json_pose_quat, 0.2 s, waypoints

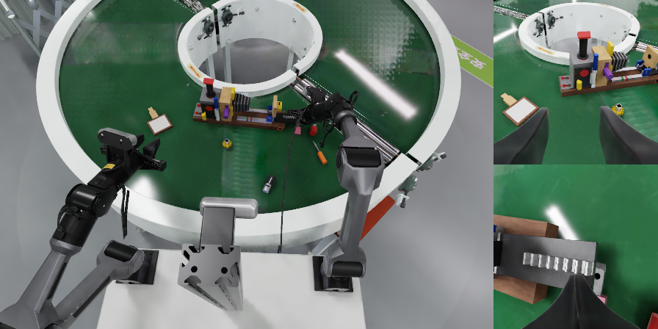R 518 -208 42, 36 40 -84, 12 -92 -38, 0. L 254 224 281, 89 -25 -38, -27 -96 1, 40. Camera -145 -39 921, 47 1 -88, 4 -100 1
{"right": {"position": [0.518, -0.208, 0.042], "rotation": [0.203, -0.959, -0.021, -0.194], "gripper": 0.000}, "left": {"position": [0.254, 0.224, 0.281], "rotation": [0.080, 0.822, -0.110, 0.553], "gripper": 0.040}}

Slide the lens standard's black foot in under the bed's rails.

{"right": {"position": [0.526, -0.230, 0.043], "rotation": [0.190, -0.959, -0.005, -0.212]}, "left": {"position": [0.253, 0.224, 0.281], "gripper": 0.041}}
